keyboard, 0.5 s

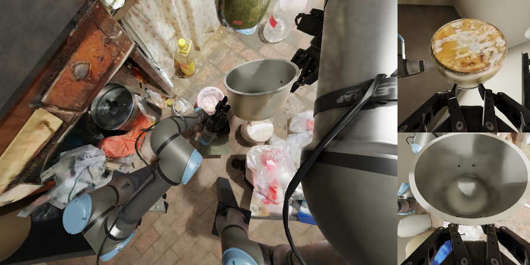R 275 437 193, -32 77 -55, -2 57 82, 56. L 62 483 151, 38 -75 54, -3 57 82, 56. Camera 1097, -12 99 5, 99 12 0

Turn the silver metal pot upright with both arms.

R> a6 r1 w8 i5 q9 x1 L> d1 f2 s18 i4 q5 j6 x1
